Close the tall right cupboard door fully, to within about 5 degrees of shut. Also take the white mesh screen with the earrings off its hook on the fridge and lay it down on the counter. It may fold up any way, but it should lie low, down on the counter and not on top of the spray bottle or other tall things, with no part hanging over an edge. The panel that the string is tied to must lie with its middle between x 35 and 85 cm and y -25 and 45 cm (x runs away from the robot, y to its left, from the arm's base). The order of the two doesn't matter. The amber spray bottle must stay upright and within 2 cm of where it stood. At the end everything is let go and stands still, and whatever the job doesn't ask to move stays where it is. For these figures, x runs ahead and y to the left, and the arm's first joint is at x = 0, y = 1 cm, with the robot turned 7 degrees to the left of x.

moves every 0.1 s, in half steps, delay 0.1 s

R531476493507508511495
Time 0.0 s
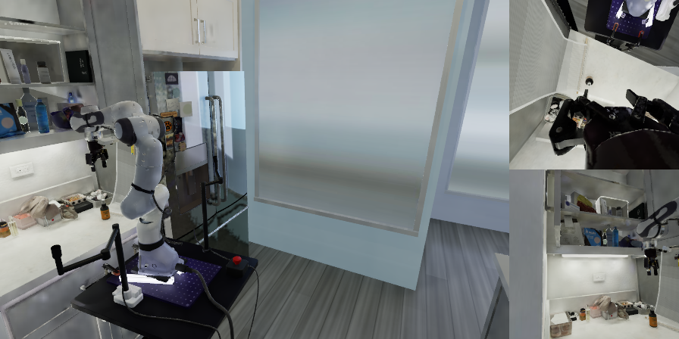C518 R287626640503600494483494402087e379555569

R563454485514516519495
R594432478522524530491
R617416470525528536500
R626414463527530538491
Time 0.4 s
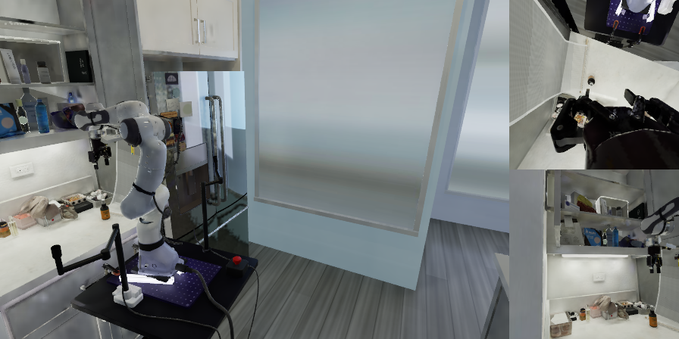C518 R293620640496600498477497403079e388556564

R626418459529530541500
R622424458531530539492
R618430460531532539500
R616432462531532537491
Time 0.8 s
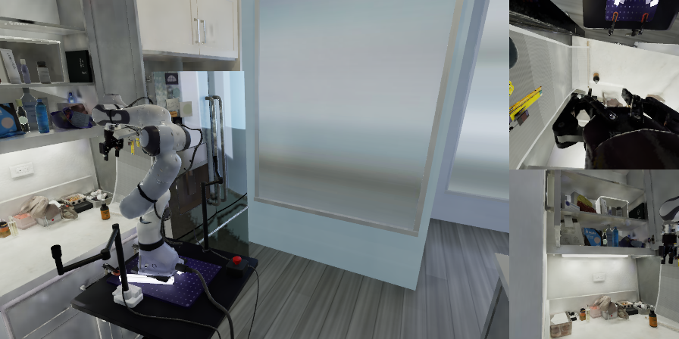C518 R310606635478597511463502407070e412564550

R613432466531532537494
R613432468531532537491
R613430472531532537495
R610432479531532537492
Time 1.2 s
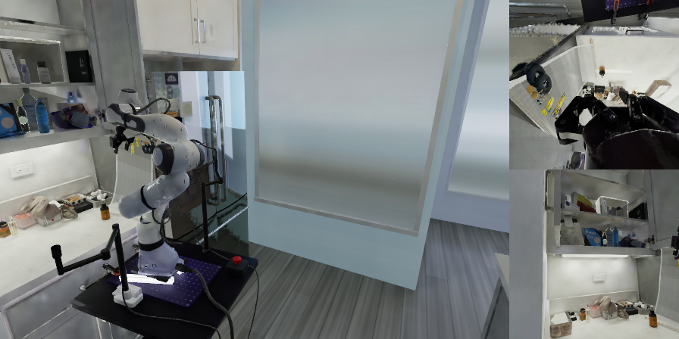C518 R327595631464590527449505414060e428579533

R607432487531532535495
R602434503529532535495
R597436516529534535500
R593440538529534535500
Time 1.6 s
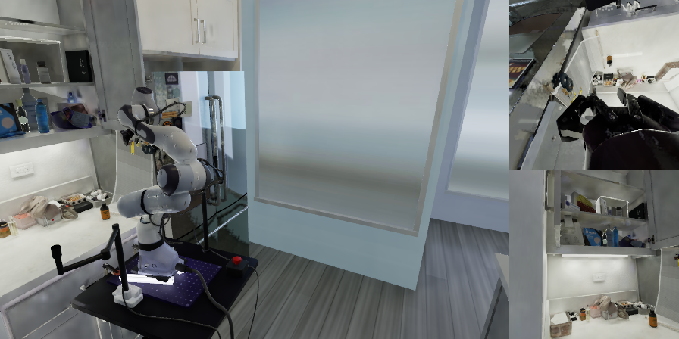C518 R342583629455578544436506423052e434595520

R590444554527532534500
R587446564527532534500
R584446569525532534500
R558464551518522526500
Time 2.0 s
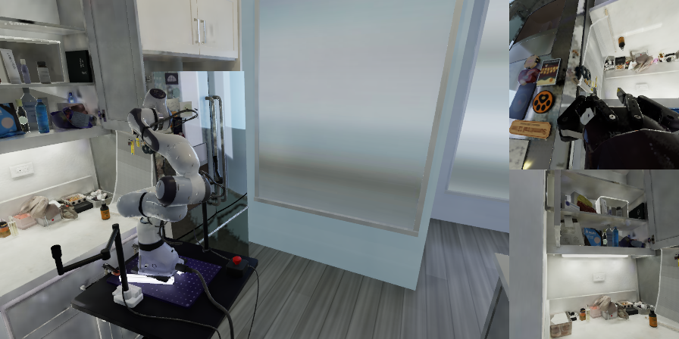C518 R355573636450562560424503435052e434604512

R536482529511514515500
R517494513505508506500e489508485
R507498509504506502500e489504487
R507500509504506500500
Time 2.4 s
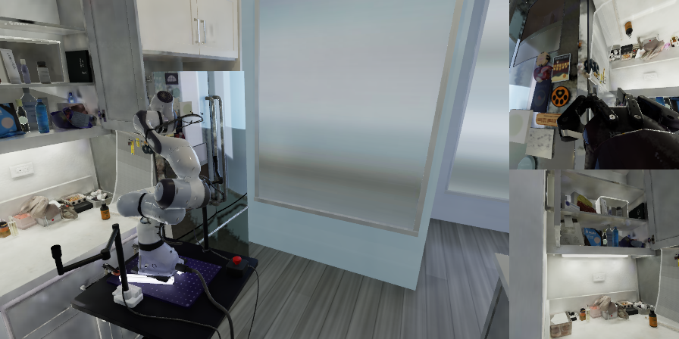C518 R360570640449555566421499439052e434607510

R505502506504506500500
R506502504
R504502502
hold
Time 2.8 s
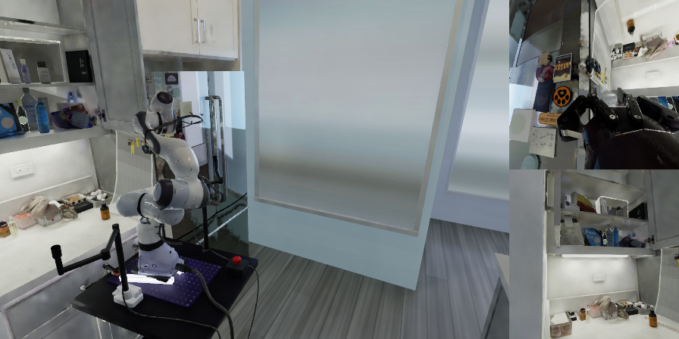C518 R361570641450554568419499441052e433607509

hold
hold
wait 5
R494508528
R487518555
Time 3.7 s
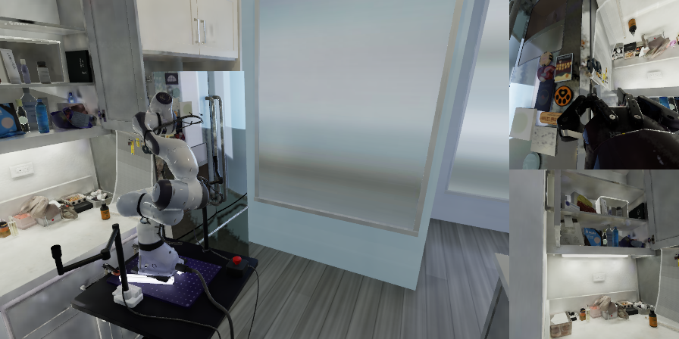C518 R361570641451554569419500442052e432607509

R487518555
R473514562
R458506565
R453500560
